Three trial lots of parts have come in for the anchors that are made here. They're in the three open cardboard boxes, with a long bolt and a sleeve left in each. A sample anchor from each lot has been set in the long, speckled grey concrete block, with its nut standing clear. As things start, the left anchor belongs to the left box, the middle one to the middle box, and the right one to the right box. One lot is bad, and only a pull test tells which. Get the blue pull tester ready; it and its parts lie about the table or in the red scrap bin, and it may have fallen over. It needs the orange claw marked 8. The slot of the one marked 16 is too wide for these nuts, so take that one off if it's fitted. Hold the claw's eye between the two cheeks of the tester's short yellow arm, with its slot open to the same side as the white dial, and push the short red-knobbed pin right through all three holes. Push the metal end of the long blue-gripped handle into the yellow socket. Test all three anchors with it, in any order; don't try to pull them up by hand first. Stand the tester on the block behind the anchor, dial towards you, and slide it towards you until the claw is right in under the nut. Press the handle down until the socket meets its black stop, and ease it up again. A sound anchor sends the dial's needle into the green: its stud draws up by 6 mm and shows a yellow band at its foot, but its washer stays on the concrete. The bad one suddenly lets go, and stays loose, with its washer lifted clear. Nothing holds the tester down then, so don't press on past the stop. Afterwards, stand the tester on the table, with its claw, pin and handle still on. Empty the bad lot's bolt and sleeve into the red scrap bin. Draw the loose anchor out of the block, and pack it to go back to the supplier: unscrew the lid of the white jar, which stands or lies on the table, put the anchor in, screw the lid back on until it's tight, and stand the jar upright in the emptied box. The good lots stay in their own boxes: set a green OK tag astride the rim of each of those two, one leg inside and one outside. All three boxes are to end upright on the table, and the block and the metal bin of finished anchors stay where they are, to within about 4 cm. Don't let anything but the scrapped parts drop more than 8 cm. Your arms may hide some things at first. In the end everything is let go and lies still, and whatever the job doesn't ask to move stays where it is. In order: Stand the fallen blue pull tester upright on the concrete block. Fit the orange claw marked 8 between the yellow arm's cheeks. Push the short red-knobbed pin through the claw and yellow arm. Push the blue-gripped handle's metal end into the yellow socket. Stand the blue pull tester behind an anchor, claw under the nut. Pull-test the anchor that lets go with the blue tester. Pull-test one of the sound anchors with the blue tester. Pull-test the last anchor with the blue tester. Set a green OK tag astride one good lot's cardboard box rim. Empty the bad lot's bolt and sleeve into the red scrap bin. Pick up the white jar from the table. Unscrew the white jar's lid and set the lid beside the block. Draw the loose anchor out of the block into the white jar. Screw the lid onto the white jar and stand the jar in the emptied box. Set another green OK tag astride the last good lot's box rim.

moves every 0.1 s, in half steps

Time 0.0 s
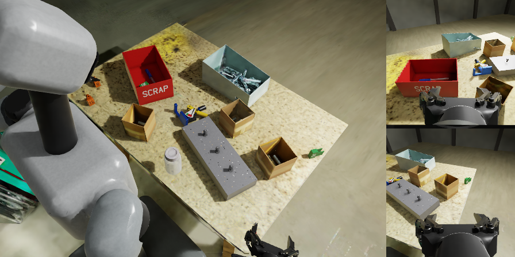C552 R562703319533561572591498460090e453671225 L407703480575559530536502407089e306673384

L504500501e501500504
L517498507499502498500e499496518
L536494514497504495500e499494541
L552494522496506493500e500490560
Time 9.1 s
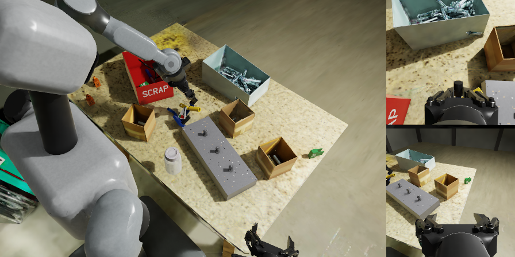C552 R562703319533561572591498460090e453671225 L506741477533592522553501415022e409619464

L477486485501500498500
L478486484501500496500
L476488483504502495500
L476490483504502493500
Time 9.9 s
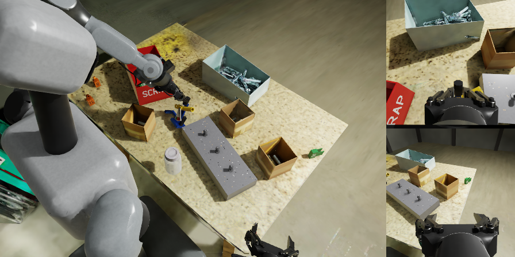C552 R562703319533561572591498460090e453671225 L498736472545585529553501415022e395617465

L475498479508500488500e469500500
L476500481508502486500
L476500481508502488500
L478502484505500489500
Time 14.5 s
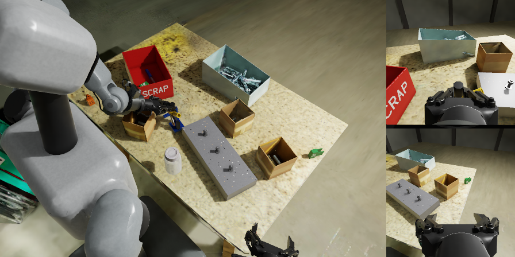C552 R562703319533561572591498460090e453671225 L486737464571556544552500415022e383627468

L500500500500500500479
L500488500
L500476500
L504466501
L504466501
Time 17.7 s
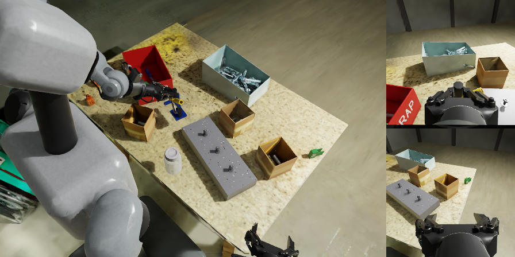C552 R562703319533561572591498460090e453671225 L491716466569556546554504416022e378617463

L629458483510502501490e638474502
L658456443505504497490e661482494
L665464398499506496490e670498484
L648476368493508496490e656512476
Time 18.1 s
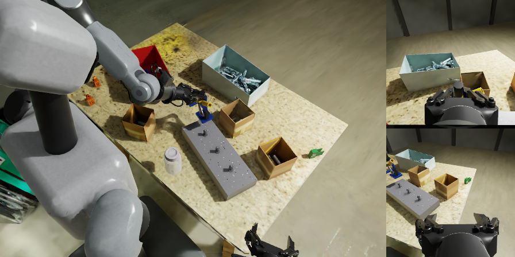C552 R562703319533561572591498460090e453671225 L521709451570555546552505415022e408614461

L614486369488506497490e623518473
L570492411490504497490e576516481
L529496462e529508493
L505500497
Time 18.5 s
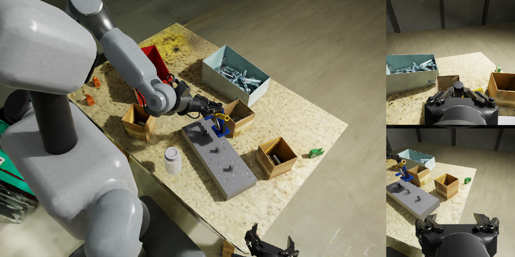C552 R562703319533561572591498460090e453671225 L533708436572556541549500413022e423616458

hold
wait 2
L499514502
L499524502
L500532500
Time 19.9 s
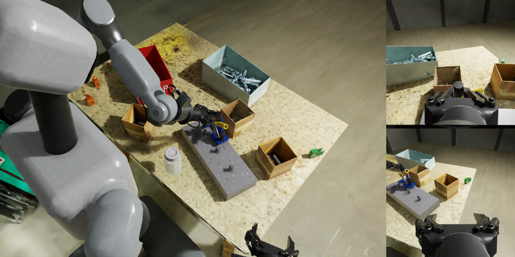C552 R562703319533561572591498460090e453671225 L533721437571557541550500413022e428625460

L500522500
L500512500500500500517
L500504500500500500517e496510505
L501500498500500500514e496508505
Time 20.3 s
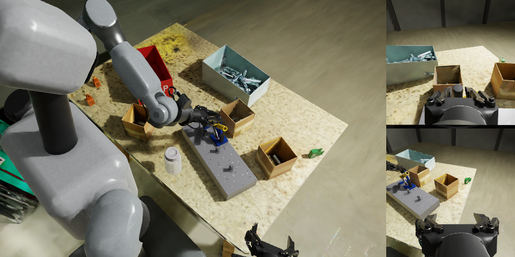C552 R562703319533561572591498460090e453671225 L533723437572556541550500413036e429627460

L496506499
L498506499
L498506499
L496504499
L488498492
L478492488
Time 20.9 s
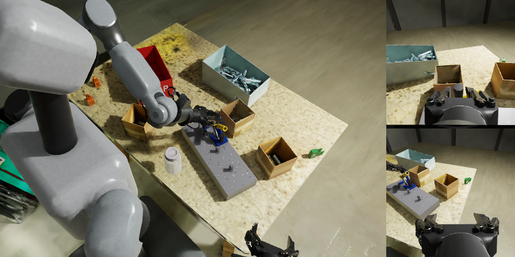C552 R562703319533561572591498460090e453671225 L532722436572556541550500414037e428627460

L479490486
L478490488
L476488487
L475486485
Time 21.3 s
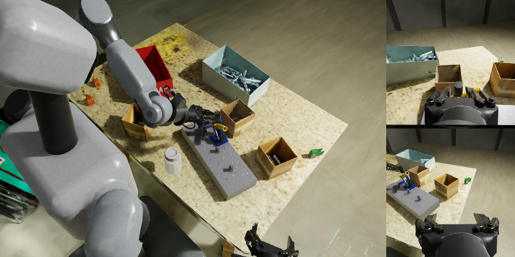C552 R562703319533561572591498460090e453671225 L528719434572556541550500414037e426625461

L483492487e486500507
L491500494e490506506
L495506496
L495504496
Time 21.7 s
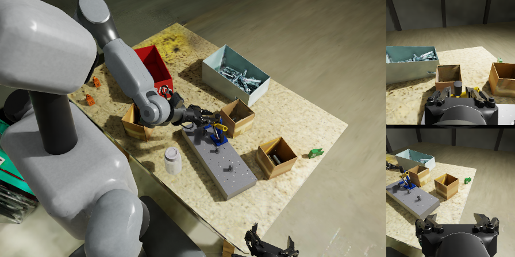C552 R562703319533561572591498460090e453671225 L527718433572556541550500414037e424626462

L497504497
L496504499
L496504499
L496504499
L496506499
L496506499
L496504499
L497504497
L497504497
L496504499
L497508497496502501500e493504504
L492518492488504497500e475518516
L483530485478508490500e455536529
L473538476469510485500e432550537
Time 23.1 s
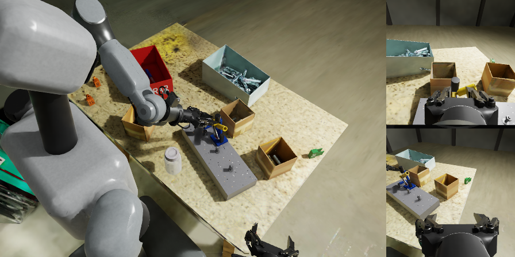C552 R562703319533561572591498460090e453671225 L526721431577556531545486412037e417630465

L462536471463510482500e415560539
L452528462459512474500e399566535
L443514460460512473500e389568528
L435502457462510471500e386566517
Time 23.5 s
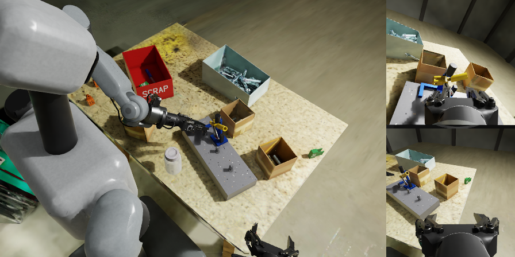C552 R562703319533561572591498460090e453671225 L518722423590543509531454417037e396643472

L434484459465508470500e389560505
L431478463470506473500e395550496
L440470469478504475500e411538490
L451474474482504481500e434526490
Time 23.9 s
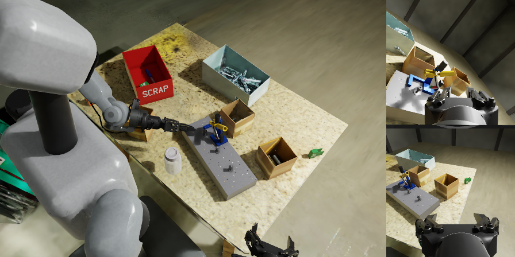C552 R562703319533561572591498460090e453671225 L506716417597524498515434427037e376652472

L469486485489502489500e461514491
L487498494e486508496
L495502495
L499502496
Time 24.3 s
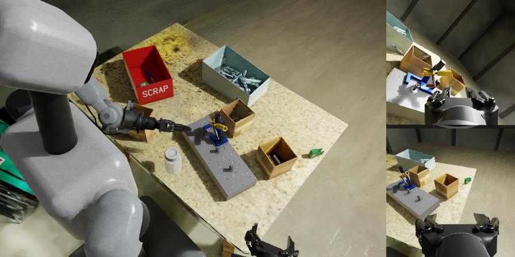C552 R562703319533561572591498460090e453671225 L503715416598521497512431429037e372654471

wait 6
L502496509502500499500e494498498
L508486533510502492500e479500494
L512472570523504485500e454500487
L510468608532502480500e435502480
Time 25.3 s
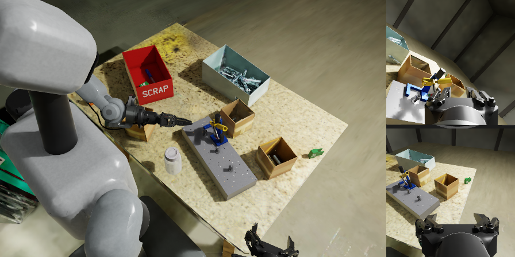C552 R562703319533561572591498460090e453671225 L504711424599513495505438421037e365654469

L497470640541502480500e419504472
L473484669549504488500e405504460
L442500698554502498500e396504449
L403518720554496508500e394506438
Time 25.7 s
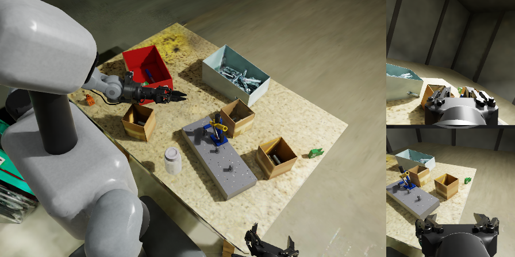C552 R562703319533561572591498460090e453671225 L496709456599509493497470405037e346655460

L358540733548492521500e393506428
L309556738541488534500e398508418
L261562732532480542500e404510410
L344538638516482525500e447504444
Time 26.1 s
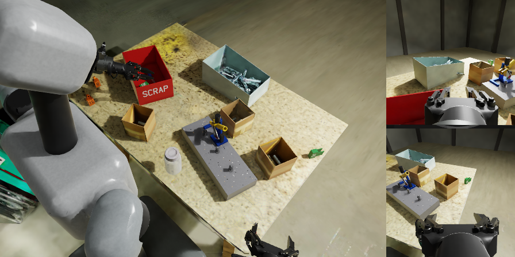C552 R562703319533561572591498460090e453671225 L458720499594533506507496400037e327656444

L330534615508480525500e453508444
L256550612502480538500e444510425
L309532600501476525500e457508443
L323524564496478522500e468506450
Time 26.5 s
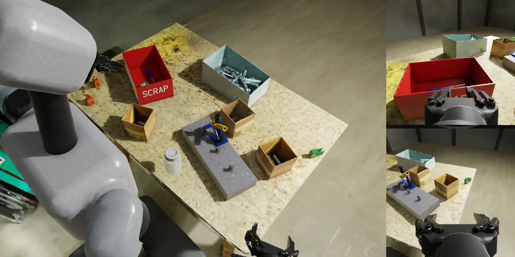C552 R562703319533561572591498460090e453671225 L420728517584551517519500402037e317658432

L283526545491476526500e465508439
L249530548489466526500e462508427
L319518517487476517500e476506450
L397506507492484508500e487504472
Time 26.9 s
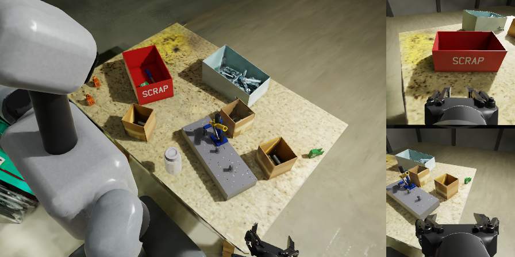C552 R562703319533561572591498460090e453671225 L379733522572565525536496407037e312659421

L459500505499492504500e495502486
L491500502
hold
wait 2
L494526500496496505500e500512500
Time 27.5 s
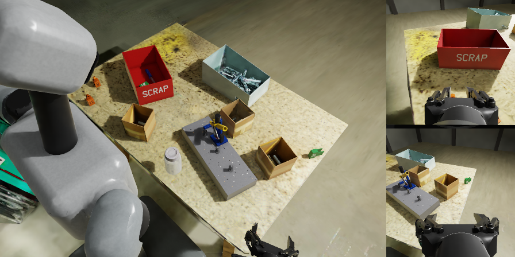C552 R562703319533561572591498460090e453671225 L376734523570567527539497408037e311660420

L486580507493488519500e504540501
L485616510494482529500e510560503
L498590506496488522500e510550503
L508538500498496508500e505524504
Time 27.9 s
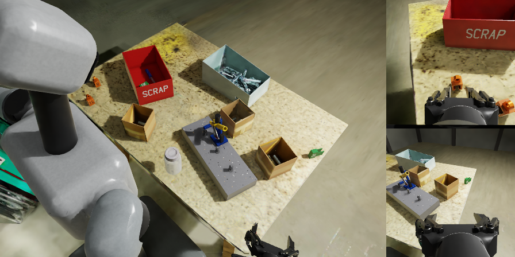C552 R562703319533561572591498460090e453671225 L373752524555578530547500412037e313668421

L506506502
hold
hold
hold
L507510504500492500512
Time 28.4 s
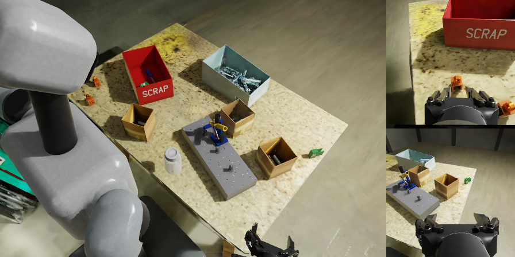C552 R562703319533561572591498460090e453671225 L374753525554578531549501413039e313669420

L512520509500482500512
L515524504501480498508
L512514501501488498500
L512512501
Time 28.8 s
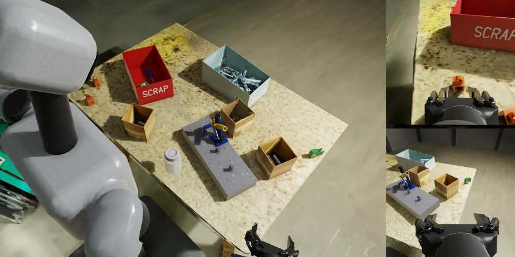C552 R562703319533561572591498460090e453671225 L376757526551578537558501419049e313672419

L512514508500496500500
L512516508
L510512503
L509510506e504488516
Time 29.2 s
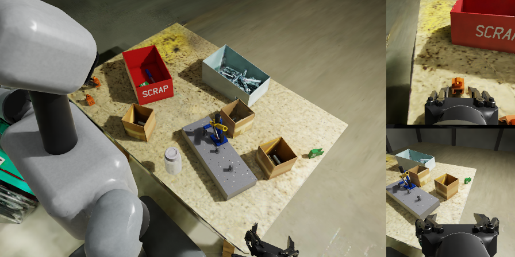C552 R562703319533561572591498460090e453671225 L378759528550578538559501420049e314672421

L506512508e505486518
L505514504
L503514503
L507510506
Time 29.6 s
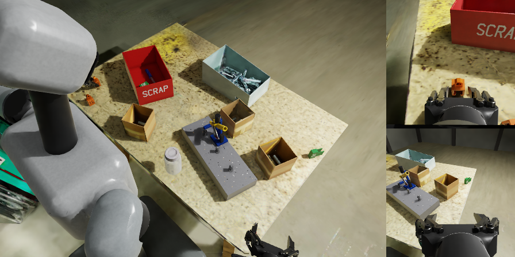C552 R562703319533561572591498460090e453671225 L379762529550578538559501420049e315670424

L505506505
L501502502498498499460
L499500502498498499460
L499500502500500500463
